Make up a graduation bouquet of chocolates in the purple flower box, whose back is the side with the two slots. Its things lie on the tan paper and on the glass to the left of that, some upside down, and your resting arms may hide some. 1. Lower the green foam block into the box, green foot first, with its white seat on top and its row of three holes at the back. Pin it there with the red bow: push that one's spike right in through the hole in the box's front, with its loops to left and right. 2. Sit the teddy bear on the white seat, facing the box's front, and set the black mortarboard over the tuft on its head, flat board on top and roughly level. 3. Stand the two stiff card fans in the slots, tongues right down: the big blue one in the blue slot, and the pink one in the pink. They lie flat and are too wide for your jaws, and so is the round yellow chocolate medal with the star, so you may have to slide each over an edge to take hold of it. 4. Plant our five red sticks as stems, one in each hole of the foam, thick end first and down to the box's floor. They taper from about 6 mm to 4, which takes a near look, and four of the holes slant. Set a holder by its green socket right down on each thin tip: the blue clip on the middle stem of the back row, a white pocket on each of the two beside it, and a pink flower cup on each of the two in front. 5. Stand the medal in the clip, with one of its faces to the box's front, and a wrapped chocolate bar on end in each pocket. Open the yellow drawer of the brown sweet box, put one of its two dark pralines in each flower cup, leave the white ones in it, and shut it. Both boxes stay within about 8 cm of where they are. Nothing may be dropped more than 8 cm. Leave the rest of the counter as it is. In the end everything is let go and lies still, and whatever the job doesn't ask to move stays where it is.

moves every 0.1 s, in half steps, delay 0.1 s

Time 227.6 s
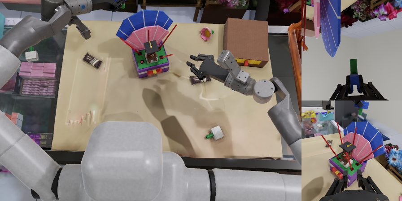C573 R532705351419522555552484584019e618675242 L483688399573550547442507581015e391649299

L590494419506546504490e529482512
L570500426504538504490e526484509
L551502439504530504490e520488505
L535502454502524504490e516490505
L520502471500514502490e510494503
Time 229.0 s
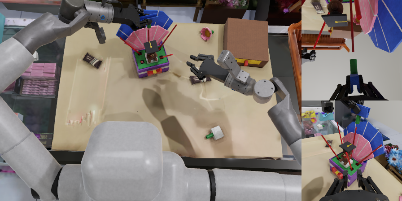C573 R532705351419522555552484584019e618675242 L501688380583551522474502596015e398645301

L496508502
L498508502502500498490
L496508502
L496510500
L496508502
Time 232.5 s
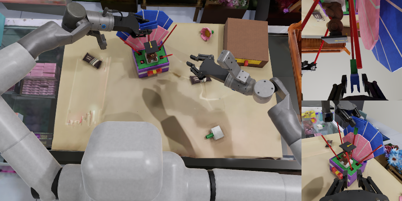C573 R532705351419522555552484584019e618675242 L500698380583550522474501597033e395650302

L480486495
L480466493504496498531
L486452491506492496531
L515428491513484491520
L540414492517480489500
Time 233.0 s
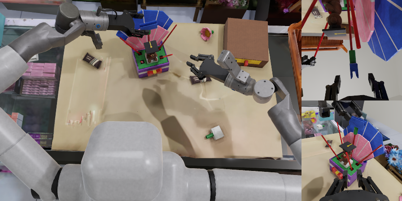C573 R532705351419522555552484584019e618675242 L497689380583547531466497594063e392648298

L553410485517480489500
L553410487519478489500
L533446488512490493500
L517478487
hold
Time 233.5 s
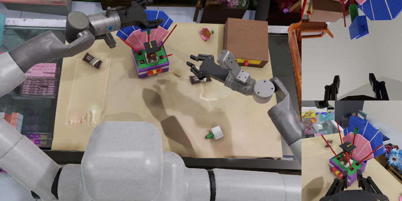C573 R532705351419522555552484584019e618675242 L506673378581536546454490588063e390645294

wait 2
L483502513496494500500e494504498
L429518552490474499500e476518493
L350546602482450499500e453540483
L273582624474430499500e435560473
L209624617464418502500e426574458
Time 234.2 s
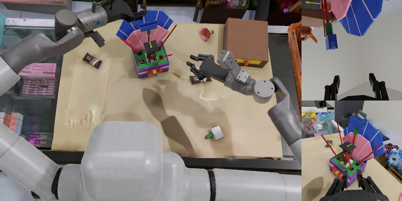C573 R532705351419522555552484584019e618675242 L479682395563542565429499570063e383651291

L311588560476450501500e453548471
L290610531472448502500e454550463
L214662501457428510500e445568443
L282626494468448508500e458552456
L304624453468454506500e467546452
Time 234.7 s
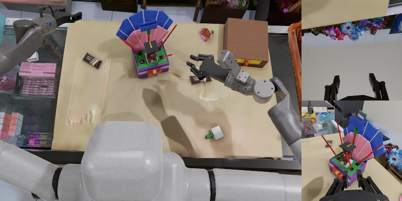C573 R532705351419522555552484584019e618675242 L419713402522565572403508523063e370665280

L264652413457446510500e463554436
L324618428468460508500e475542453
L368594423472470506500e482532459
L371590409470470506500e484532457
L386580418476474505500e486526459
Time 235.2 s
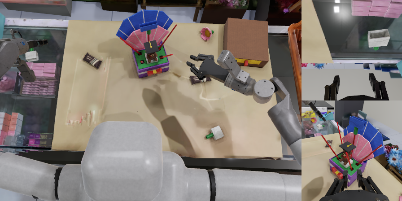C573 R532705351419522555552484584019e618675242 L375742382494585553401501486063e364674270

L458530468492490502500e495510484
L490506493
hold
hold
hold
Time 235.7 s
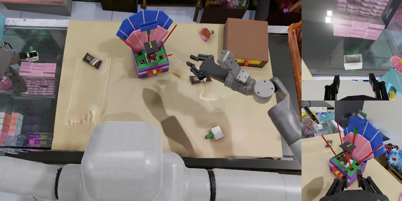C573 R532705351419522555552484584019e618675242 L370745378491587549402500482063e363677267

L498510504
L497522510
L499528512
L497530510
L497530512
L498520506
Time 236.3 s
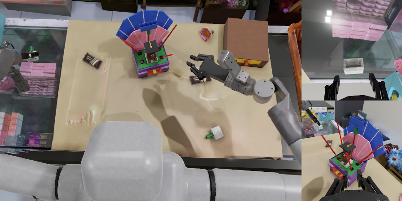C573 R532705351419522555552484584019e618675242 L370751381491586550402500482063e364676270

L498520508
L497524512
L497528512
L497524510
L497522510
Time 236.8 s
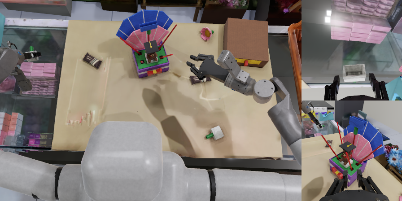C573 R532705351419522555552484584019e618675242 L369756383491586549402500482063e365676273

L497522510
L498514504498500500486
L498506500498500500486
L500502500498500500474
L502500500500500500482
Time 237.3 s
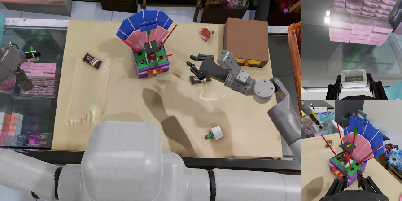C573 R532705351419522555552484584019e618675242 L369758385491587549402500482045e366676275

L500502500500500500488
L500502500500500500488
L500500500500500500488
L500482500
L502462498
L540442496495492488490
L576432494489484475490
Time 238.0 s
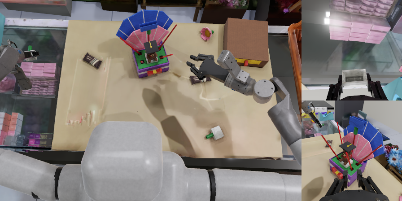C573 R532704351419522555552484584019e618675242 L371753383492589546402503478045e366674275

L596424497490484471490
L596424495490484471490
L597426493487482473490
L596426495487482473490
L556454501495490486490
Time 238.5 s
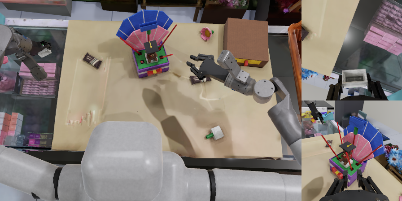C573 R532704351419522555552484584019e618675242 L396736380510594534411524461045e368670279

L514482505
hold
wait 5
L506500498500500498490e500502500
L522500499501500490490e498502498
L546498498499498480490e498504500
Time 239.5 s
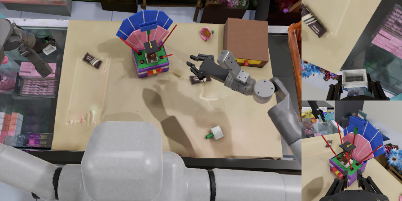C573 R532704351419522555552484584019e618675242 L400734380513593535413527459045e369668280

L568494496500496472490e498506500
L588488495500496464490e498508498
L602482493498494456490e498510498
L611472492497492450490e498512500
L617462490495490446490e496514498
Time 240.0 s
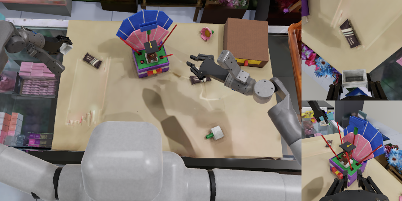C573 R532704351419522555552484584019e618675242 L423730379542584535430555454045e368670279

L617450490491486443490e496514498
L613440488489484439490e496516498
L605430490487482437490e496516496
L593426491481480439490e496516496
L582424494477480439490e496516496
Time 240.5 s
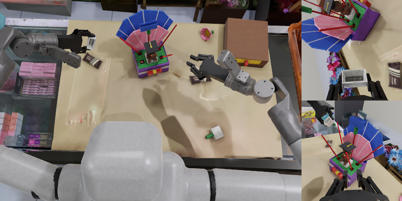C573 R532704351419522555552484584019e618675242 L451713377575555537476575438045e367674278

L568424496475478441490e496516494
L552432497471476444490e494516492
L542438498469478446490e494514492
L532448500467478450490e496514492
L522458499462478456490e496514492
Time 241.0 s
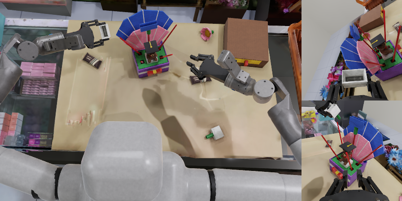C573 R532704351419522555552484584019e618675242 L464695376587523544526554420045e366677277

L518468497462480460490e496512492
L514478495462484464490e496510492
L512490493462486468490e496510492
L510496493463488472490e496510492
L511502489467490476490e496508494
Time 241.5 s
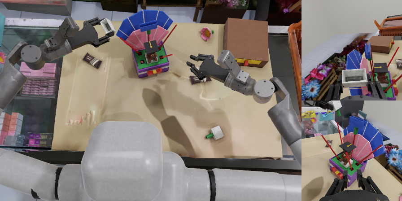C573 R532704351419522555552484584019e618675242 L468690375585512551550512414045e365680275

L509504488471492482490e496508494
L509506486475494487490e498506494
L507504488479496489490e498504496
L504504492484498491490e498504496
L502502496492498496490e500502498
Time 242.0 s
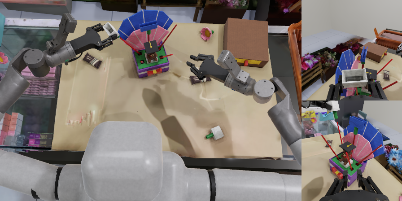C573 R532704351419522555552484584019e618675242 L470691372584513552554487416045e365681273

Le500500498
hold
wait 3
L500502502
L502504504
L502504504
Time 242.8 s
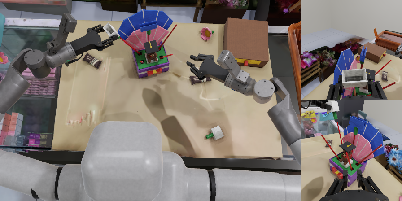C573 R532704351419522555552484584019e618675242 L470691372584513552554486417045e365681273

L502506504
L500504504
L502506504
L502506504
L502508504
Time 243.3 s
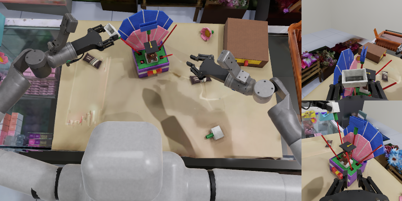C573 R532704351419522555552484584019e618675242 L471692373584513552554486417045e365681274

L502506504
L502506504
L502506502
L502508502
L502508502
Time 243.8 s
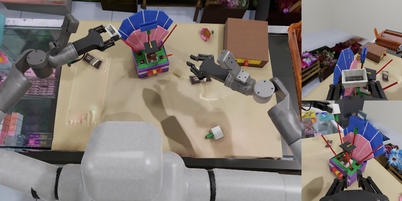C573 R532704351419522555552484584019e618675242 L471694373584513553554486417045e365682274

L502508502
L502506502
L502506502
L502506502
L502506502
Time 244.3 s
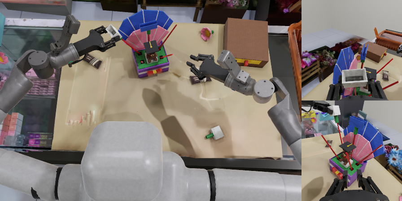C573 R532704351419522555552484584019e618675242 L471695373584513552554486417045e365682275

L502506502
L504508502
L504508502
L502506502
hold
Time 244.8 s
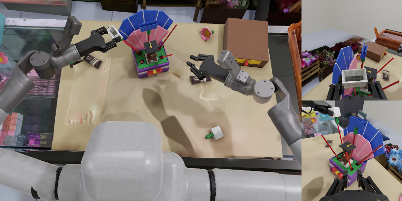C573 R532704351419522555552484584019e618675242 L472696373584513552554486417045e366682276

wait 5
L504510502
L508518502
L508520500
L506516500
L504508500498500500519
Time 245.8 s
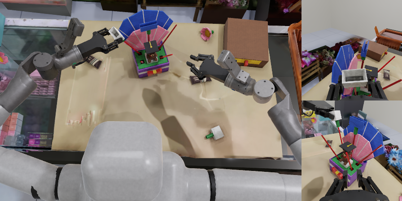C573 R532704351419522555552484584019e618675242 L473699374584513552554486417045e366682277

L502504502498500500519
L500500502498500500515
hold
L492498494
L483496489
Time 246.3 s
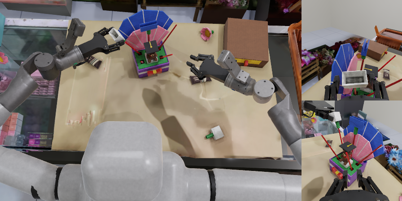C573 R532704351419522555552484584019e618675242 L473700374584514552554485417063e366683276

L479490483502498500500
L481486481
L483482483502496500500
L485482485
L491486487
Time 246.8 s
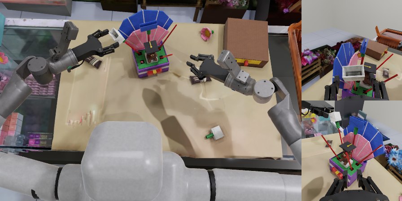C573 R532704351419522555552484584019e618675242 L468698370583514555556486418063e364682270

L493460474502486500500
L494430460504474500500
L502442464506486500500
L505476482
L500496498
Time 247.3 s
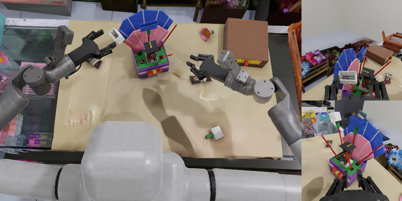C573 R532704351419522555552484584019e618674242 L467689365576512564565487425063e362682263

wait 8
R498506492500496496500e500498498
R498520472501488486500e498490494
R499542446502478470500e497480486
R504564420502468458500e495470482
R517584401499460448500e493462480
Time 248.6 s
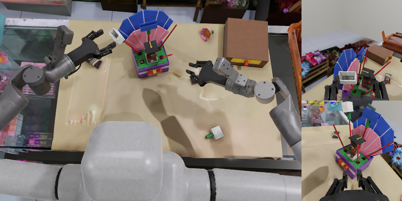C573 R532712340417537542535474590019e617671240 L467689365576512564565487425063e362681263

R540600388493456438500e491454479
R566604381488456431500e489450479
R591598381484456429500e487448481
R610584388480460431500e485448487
R617564402479466435500e485452489
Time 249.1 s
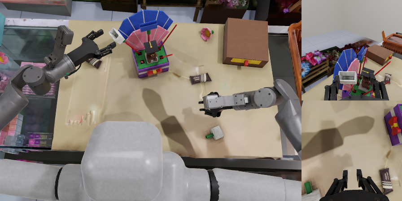C573 R551738311446584506481480596019e615660236 L467689365576512564565487425063e362681263

R612542420481472443500e486460493
R589522441484480457500e488468495
R554510465491488474500e492480498
R521504485497494490500e496492498
R504500494
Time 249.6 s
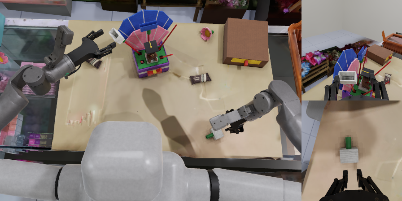C573 R570744298476597491462500593019e612653234 L467689365576512564565487425063e362681263

hold
hold
hold
hold
R496512498500500500540
R492522496500500500540
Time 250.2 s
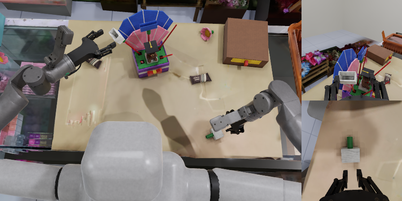C573 R570744298476597491462500593031e612653235 L467689365576512564565487425063e362681263

R488528493500500500532
R488528493500500500513
R486528493
R486528491
R488530491
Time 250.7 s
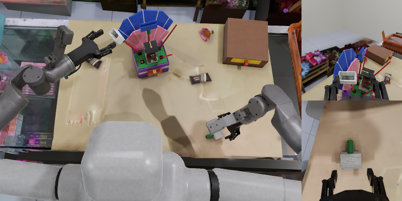C573 R567751297476597491462499593063e613655236 L467689365576512564565487425063e362681263

R488530493
R488528495
R490528495
R492526496
R492516496498500500486
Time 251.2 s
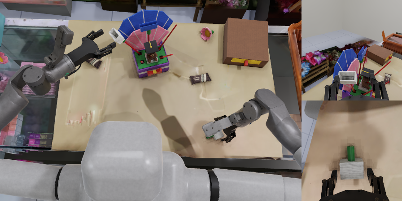C573 R566757296476597491462500593063e614658238 L467689365576512564565487425063e362681263

R494504498498500500486
R498500500500498500474e498490506
R498500500500500500482e498488504
R500500498500500500488
R500500500500500500488
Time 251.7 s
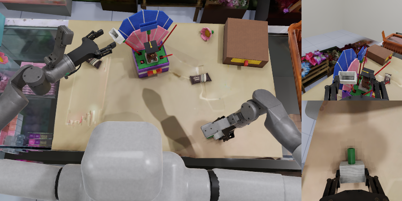C573 R565758296476597490462500593045e614657239 L467689365576512564565487425063e362681263

R498500500500500500488
R500480500
R502460502
R534442530517502489490
R561434553529504482490
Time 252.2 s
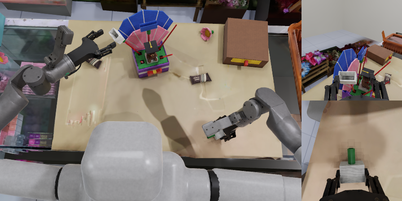C573 R568752298478597493463498593045e613654237 L467689365576512564565487425063e362681263

R544458536519502487490
R513486513506500496490e499502486
Re504510494
R500498504
hold
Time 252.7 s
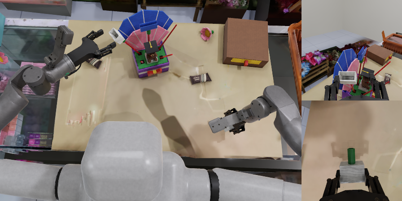C573 R573746302484599501463493593045e611650232 L467689365576512564565487425063e362681263

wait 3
R502500508504502500490e500502498
R506502528512502501490e504510496
R513502557522502499490e508522494
R518498583532502500490e512534495
R522494607542502502490e516544495
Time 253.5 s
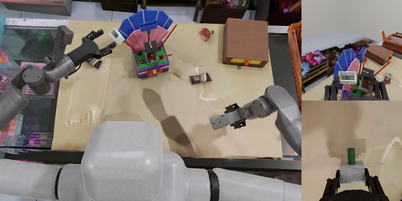C573 R576746313484598516464480591045e612654232 L467689365576512564565487425063e362681263

R525486628550502503490e518552499
R525474640554500501490e518558505
R520462649558496499490e519564515
R510448655564490499490e517566523
R496434654566486498490e514564533
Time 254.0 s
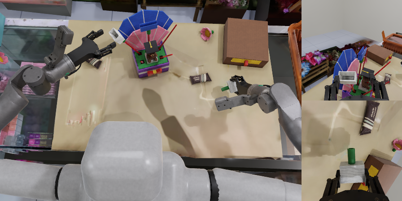C573 R582739349484578561461438568045e616667235 L467689365576512564565487425063e362681263

R480420647566482494490e512558545
R463406638565476489490e509552557
R441396623565470487490e505542564
R420390606563464483490e500530570
R405396583559460479490e496518572
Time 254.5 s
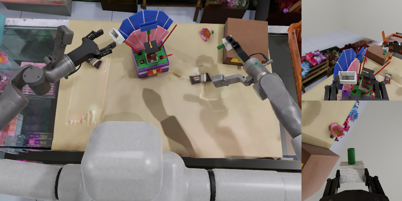C573 R571715382471535589443419513045e618679248 L467689365576512564565487425063e362681263

R393398562555456477490e492506574
R386406542551456475490e490494572
R387418522548456473490e486484565
R394434506542458470490e485478559
R406450497536462472490e485476549
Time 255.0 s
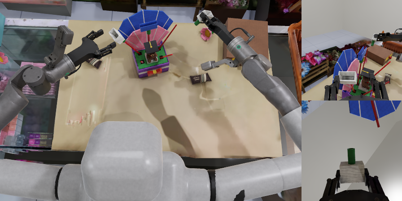C573 R543694391441507580432442455045e616679264 L467689365576512564565487425063e362681263

R420464490529466474490e486476541
R439478487521472477490e488476531
R457486488515480483490e491480522
R474494493509488488490e493488514
R490496497504494496490e498496506
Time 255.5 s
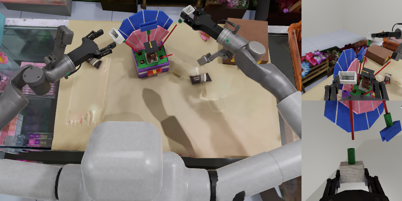C573 R529689388425506566436464432045e613674272 L467689365576512564565487425063e362681263

hold
hold
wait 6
R498502500
R498504498
R498506498
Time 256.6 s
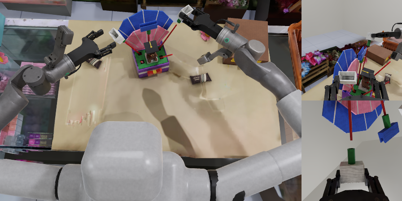C573 R528689388425505566437465431045e613674272 L467689365576512564565487425063e362681263

R496508498
R496508498498502500490
R496508498
R496506496
R500508498
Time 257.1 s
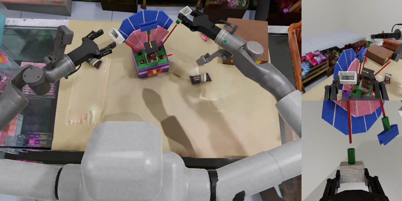C573 R527690388425505566437464431045e613674272 L467689365576512564565487425063e362681263

R500508498
R498508498
R498506498
R500508498
R500508500
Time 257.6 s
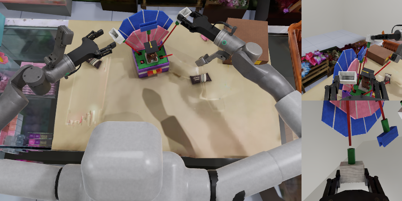C573 R527691387425505566437464431045e613674272 L467689365576512564565487425063e362681263

R498508500
R498508498
R498508498
R498510498
R498508500
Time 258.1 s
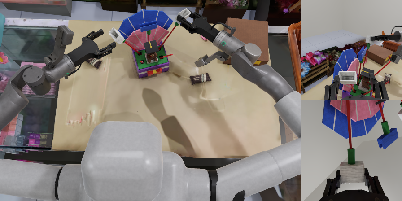C573 R527692387425505566437464431045e613674273 L467689365576512564565487425063e362681263

R496508500
R496508498
R498508498
R498508498
R498508500
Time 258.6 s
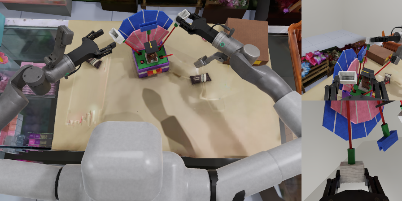C573 R526693387425505566437464431045e613675273 L467689365576512564565487425063e362681263

R496510498
R496508498
R498506498
hold
hold
